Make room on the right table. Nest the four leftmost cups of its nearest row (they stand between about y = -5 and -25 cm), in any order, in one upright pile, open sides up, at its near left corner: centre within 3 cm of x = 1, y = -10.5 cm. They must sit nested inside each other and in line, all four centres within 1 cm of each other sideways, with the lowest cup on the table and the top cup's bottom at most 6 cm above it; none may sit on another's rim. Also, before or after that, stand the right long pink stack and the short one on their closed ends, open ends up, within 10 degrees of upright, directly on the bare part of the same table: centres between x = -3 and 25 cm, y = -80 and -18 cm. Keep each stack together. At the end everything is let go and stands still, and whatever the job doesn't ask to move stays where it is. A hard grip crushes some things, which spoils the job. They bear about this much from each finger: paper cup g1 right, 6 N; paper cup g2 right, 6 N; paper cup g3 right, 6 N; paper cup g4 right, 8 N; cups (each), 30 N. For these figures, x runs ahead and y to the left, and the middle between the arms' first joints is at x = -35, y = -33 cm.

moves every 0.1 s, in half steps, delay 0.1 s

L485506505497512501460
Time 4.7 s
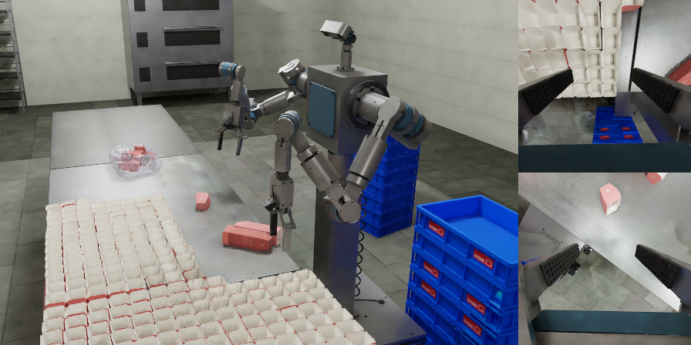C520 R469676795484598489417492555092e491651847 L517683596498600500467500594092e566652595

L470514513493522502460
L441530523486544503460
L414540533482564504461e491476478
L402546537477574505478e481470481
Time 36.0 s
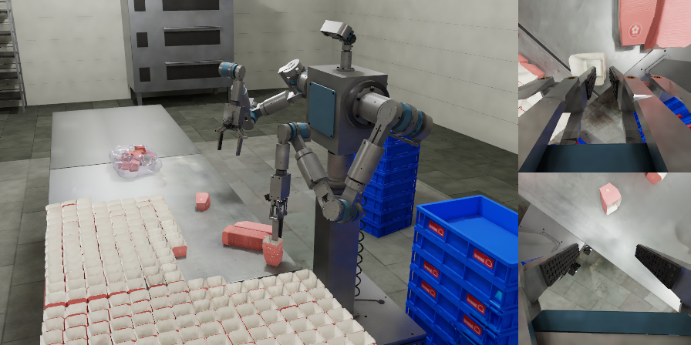C520 R469676795484598489418493557090e491651847 L517704652495599486543515589022e561663620

R482514485488548491490e508502513 L493446461500496500500
R473520480481568487500e512504515 L491436425502490501500
R468524478481578482500 L489446396502488501500
R466528475480584480500 L486458385503486499500
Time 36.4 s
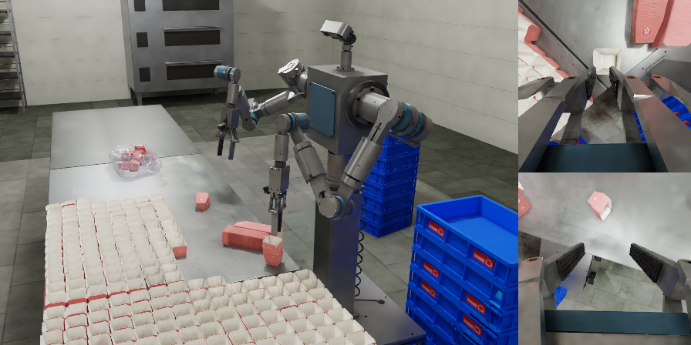C520 R466679792486598485440504580078e493652848 L516694644495599487540514591022e558660618

R468530471480584480500 L488468398503486499500e505462415
R467530473480586478500e517522487 L490474416500490500500e508460418
R468530471481584476500e516520485 L493482442
R465532473481582476500 L496488464500496500500
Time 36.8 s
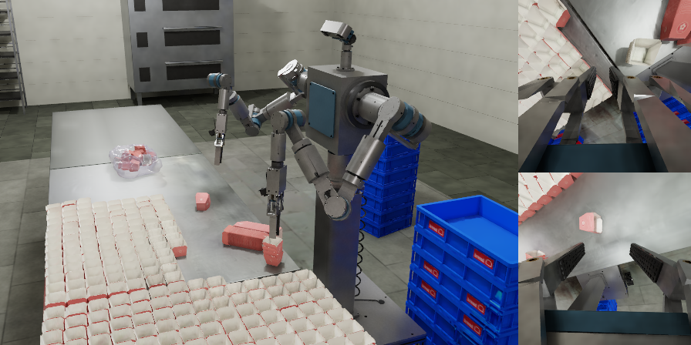C520 R458685786490597477512524596078e497658842 L514686622496599488532513594022e559652602

R466534471482582474500 L499494485
R467534473483584471500 L499498496e505480468
R467536473482582468500 Le505476463
R468540471482582468500
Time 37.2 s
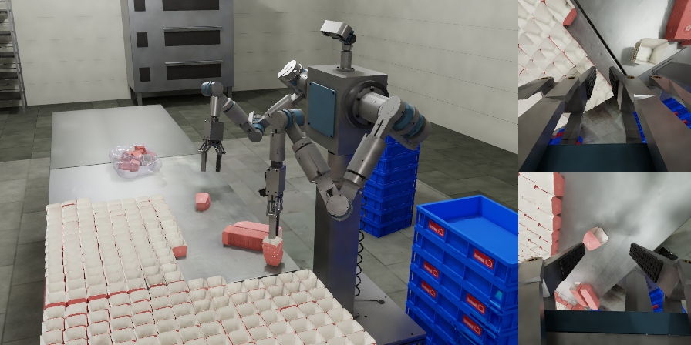C520 R450692780493595470571526565078e500663835 L514685619497599488530512595022e559649597

R468546471486578469500
R470550472486574469500
R476546479489562473500 Le505478470
R481544482491548478500 Le504474465
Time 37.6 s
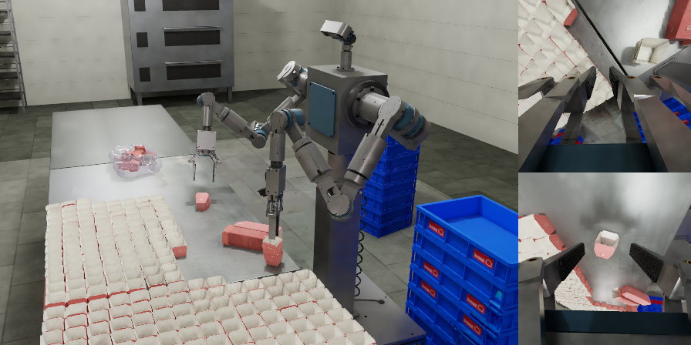C520 R443700775494593463598513517078e504667827 L513685619497599488530513594022e560648595

R486530486493532485500 L501500496
R492520493495520490500
R497508497499510496500
Le503484480
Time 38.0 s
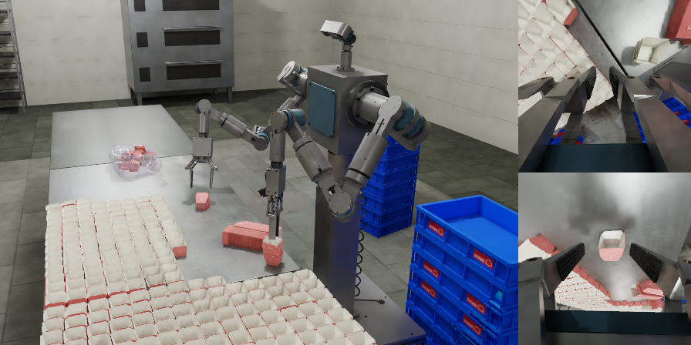C520 R440707773496591460600500490078e506669822 L514685619497599488530513594022e560646592

Le502486484
hold
hold
hold
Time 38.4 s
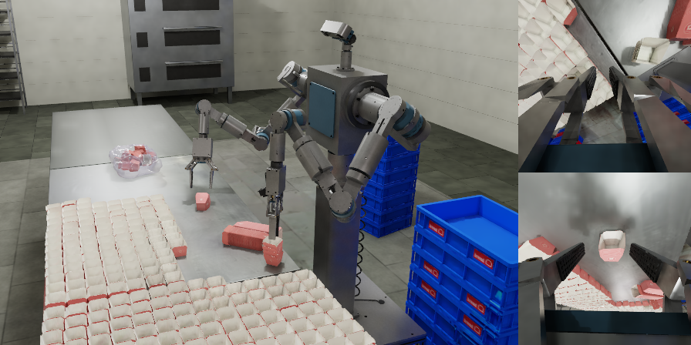C520 R440708773496592460599500489078e506669822 L514685619497599488530513594022e560644591

R509510488500488500500
R517520476500478500500
R511538474500486500500
R502550475
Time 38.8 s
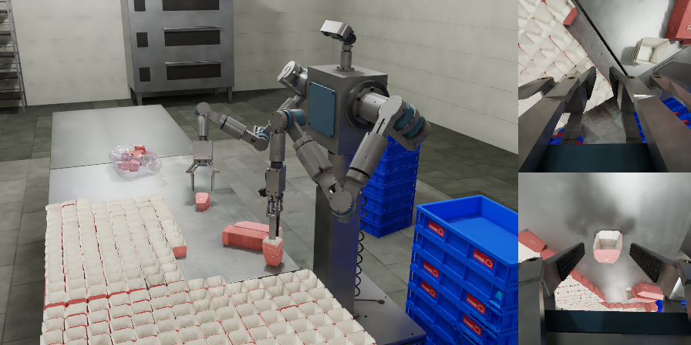C520 R442711770499592460600500497078e506669821 L514685619497599488530513594022e560644590

R500544481
R501534485
R501518492500500500495
R501504498500500500495
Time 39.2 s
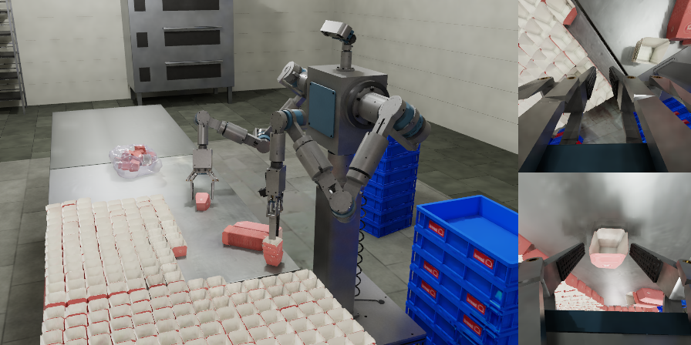C520 R442718766499592460600500498077e509671820 L514685619497599488530513594022e560644590

R500500500500500500490
R500500500500500500490
R500500500500500500490
R500500500500500500490
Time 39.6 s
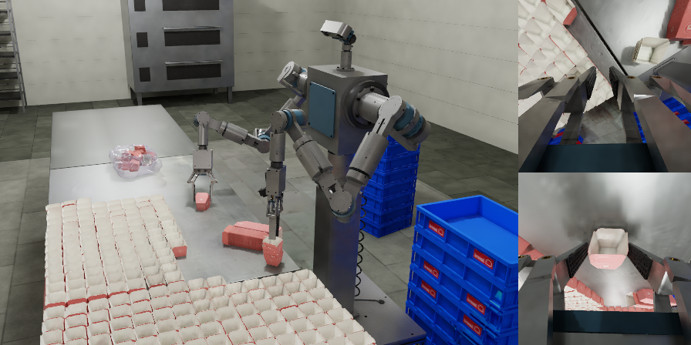C520 R442719766499592460600500498065e509671820 L514685619497599488530513594022e560644590

R500500500500500500490
R500500500500500500490
R500500500500500500490
R500500500500500500490
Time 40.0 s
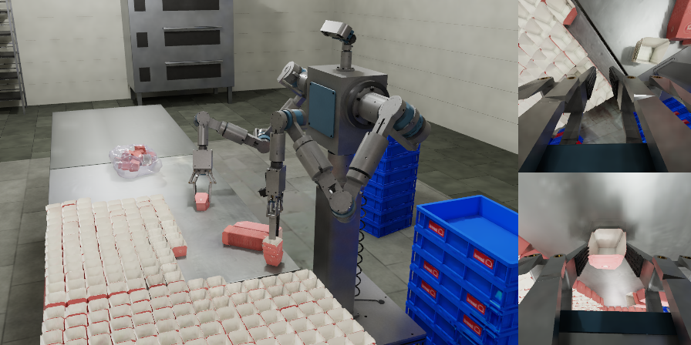C520 R442719766499592460600500498054e509671820 L514685619497599488530513594022e560644590

R500500500500500500495
R500500500500500500495
R500500500500500500495
R500500500500500500505
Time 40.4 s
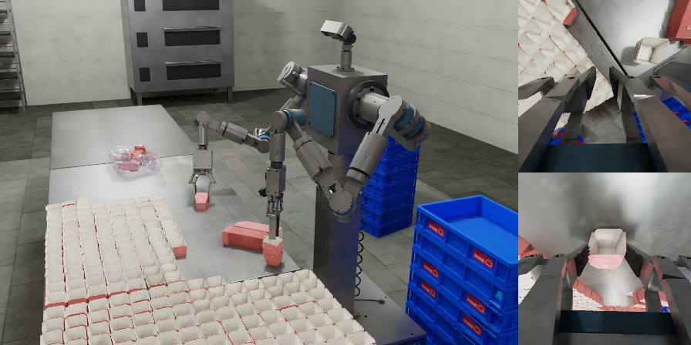C520 R442719766499592460600500498054e509671820 L514685619497599488530513594022e560644590

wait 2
R500480500
R500462500
R496464499499470515500
R494470498501438528500
R494482500500424536500
